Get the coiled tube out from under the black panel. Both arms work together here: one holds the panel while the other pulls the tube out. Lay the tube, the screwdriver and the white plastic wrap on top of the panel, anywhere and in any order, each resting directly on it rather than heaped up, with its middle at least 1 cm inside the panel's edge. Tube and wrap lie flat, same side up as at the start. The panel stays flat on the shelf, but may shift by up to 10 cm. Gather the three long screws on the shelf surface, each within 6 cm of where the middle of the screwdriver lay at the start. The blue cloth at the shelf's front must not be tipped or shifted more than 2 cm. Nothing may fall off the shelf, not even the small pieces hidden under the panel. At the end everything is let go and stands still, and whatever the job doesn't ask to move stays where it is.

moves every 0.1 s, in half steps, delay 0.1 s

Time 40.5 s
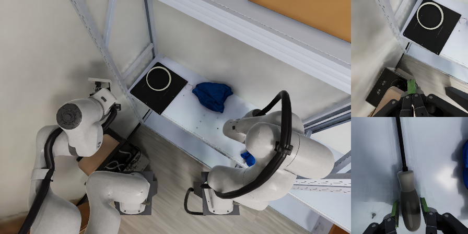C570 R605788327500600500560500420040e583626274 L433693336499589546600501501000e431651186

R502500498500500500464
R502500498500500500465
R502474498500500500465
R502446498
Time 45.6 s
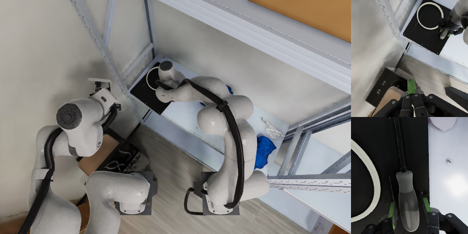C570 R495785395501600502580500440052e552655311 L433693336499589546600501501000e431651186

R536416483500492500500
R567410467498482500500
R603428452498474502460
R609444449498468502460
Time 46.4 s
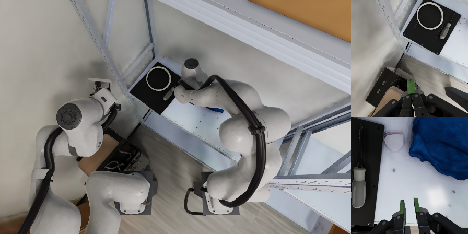C570 R526764383502600502595499468020e566634292 L433693336499589546600501501000e431651186

R618496447500466502490
R618498447500466502500
R618500445500466502500
R618500447498466502500
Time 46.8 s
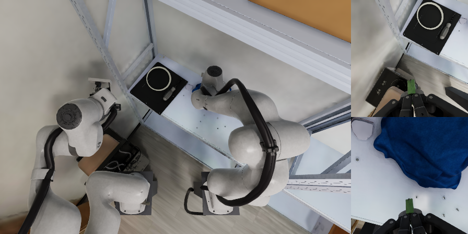C570 R554764372501600501600499497000e571627279 L433693336499589546600501501000e431651186

R619498449500466502500
R619498449500466500500
R618500447500466500500
R619500449500464500500
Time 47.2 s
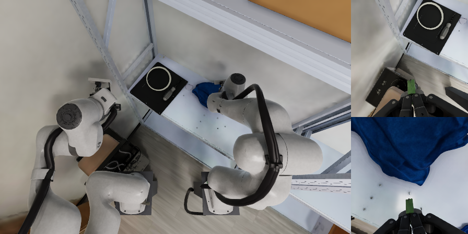C570 R580764361501600501597499522000e574624270 L433693336499589546600501501000e431651186

R619500451500464502500
R621500449500466502500
R621498449500466502500
R619498449500466500500
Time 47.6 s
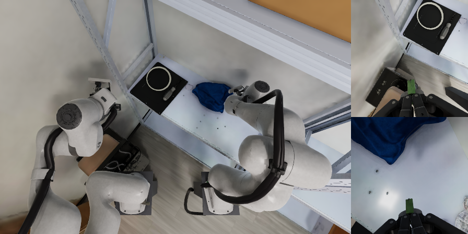C570 R605764351500600500588500547000e577623266 L433693336499589546600501501000e431651186

R617500450500466500500
R619500449500464500500
R623502451500464500500
R621504453500466500500
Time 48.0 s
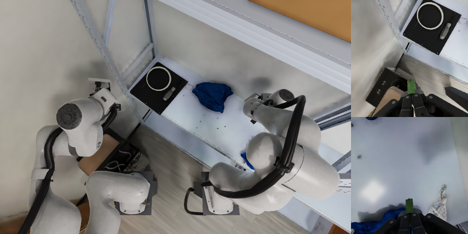C570 R630764341500600501573499568000e582623264 L433693336499589546600501501000e431651186

R619514453498466500500
R618522454498466502500
R608534458498472502500
R597540464500478502500
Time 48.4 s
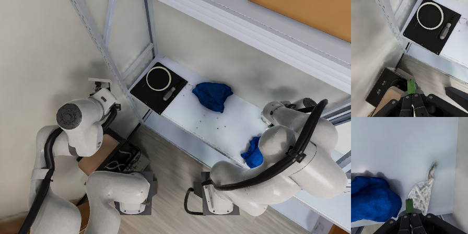C570 R652766332500600500556500583000e589625267 L433693336499589546600501501000e431651186

R569536477502484500500
R548530485502488500500
R519512494500494500500
R506502499
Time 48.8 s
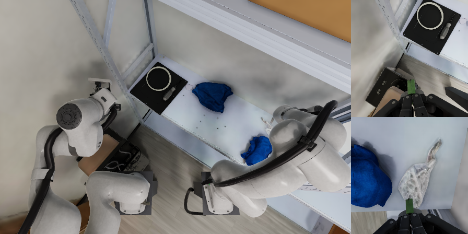C570 R668774325500600500544500590000e599630272 L433693336499589546600501501000e431651186

hold
hold
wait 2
R492528499
R488556500
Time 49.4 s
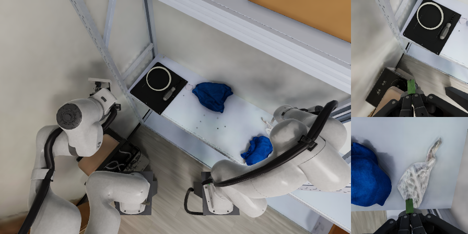C570 R668774325500600499544501590000e601631273 L433693336499589546600501501000e431651186

R493570503
R501560504
R503530504
R503516504
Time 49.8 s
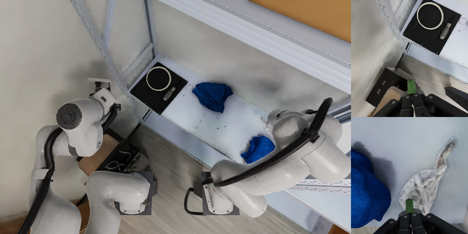C570 R667785325500600499544501590000e605635277 L433693336499589546600501501000e431651186

R503506504
R500508502
R479508510
R457506520
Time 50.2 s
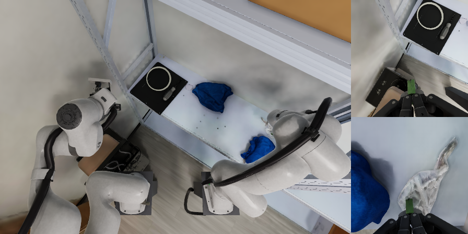C570 R667787325500600499544501590000e606635279 L433693336499589546600501501000e431651186

R438506526
R433506523
R438506516
R435506514
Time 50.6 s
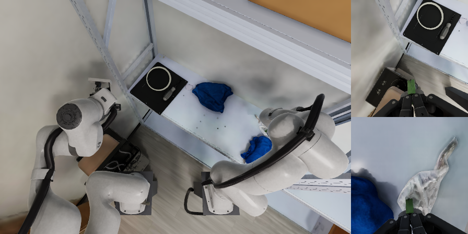C570 R656787330500600500544500590000e602634279 L433693336499589546600501501000e431651186

R433506510
R434506506
R439506501
R443506500
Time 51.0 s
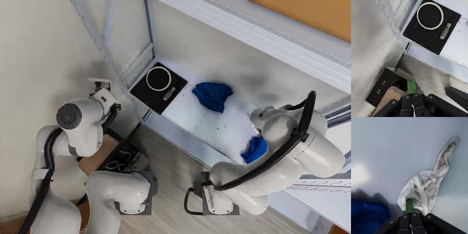C570 R643787333500600500544500590000e597632279 L433693336499589546600501501000e431651186

R466484502500500500540
R485464505500500500540
R491450538500516500540
R480454569500530500533
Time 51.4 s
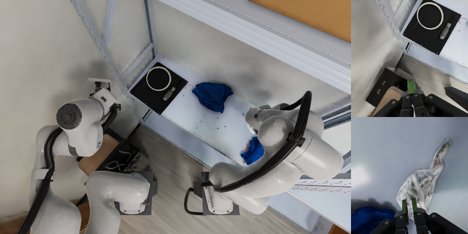C570 R637783334500600500546500589017e592629277 L433693336499589546600501501000e431651186

R471468587498530500524
R477474575498528500516
R490480555498522500507
R492484542500516500500
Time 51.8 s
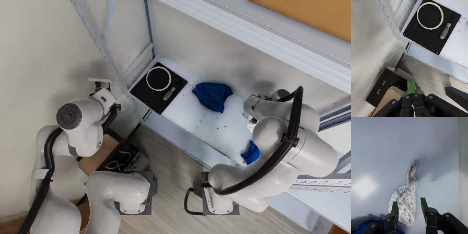C570 R632775350500600500564500577046e589629278 L433693336499589546600501501000e431651186

R495494519500508500500
R501500506
hold
hold
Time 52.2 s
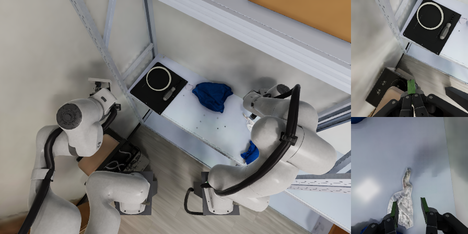C570 R631774353499600500568500573046e589629279 L433693336499589546600501501000e431651186

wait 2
R491520508
R481538516
R482558513
R495562507
R504550499
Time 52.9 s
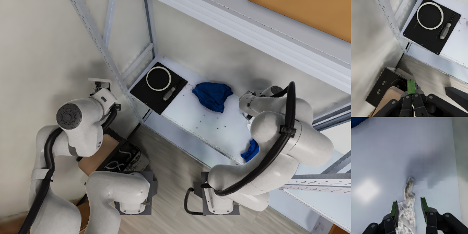C570 R628781355499600500568500574046e590632284 L433693336499589546600501501000e431651186

R502538502
R499516504500498500471
R498506502500498500471
R498500502500500500475
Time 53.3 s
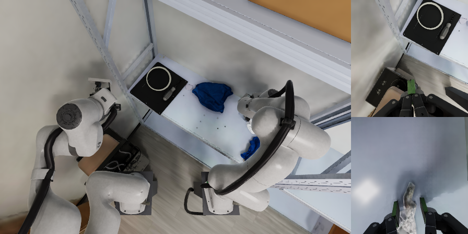C570 R629789355500600500568500574043e593636289 L433693336499589546600501501000e431651186

R498500500500500500484
R498500500500500500493
hold
R498472498
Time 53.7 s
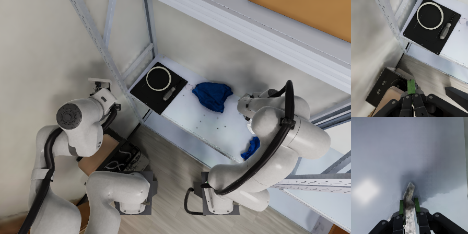C570 R629789355500600500567500574021e593635289 L433693336499589546600501501000e431651186

R500442498
R500426498
R499434496
R500472498
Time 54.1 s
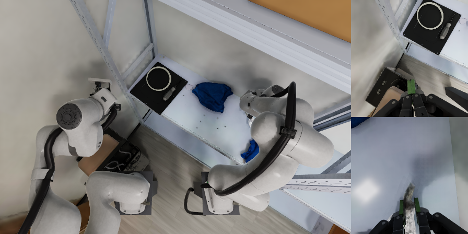C570 R628778355499600500567500574021e590631283 L433693336499589546600501501000e431651186

R502492498
R502504498
hold
hold
